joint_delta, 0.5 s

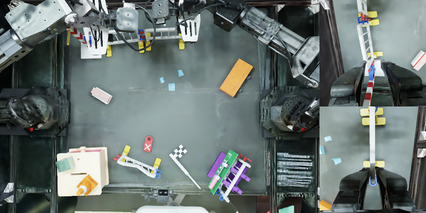R joints -39 21 -11 11 68 -43, 282 -57 140, -1 25 -97, 100 4 0, 8. L joints 35 -2 -1 1 77 34, 237 151 242, 16 -18 -97, -99 -1 -16, 21. Camera 8 -8 853, 2 3 -100, 0 -100 -3

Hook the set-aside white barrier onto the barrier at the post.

R493511480508514490492 L500500500500500500501
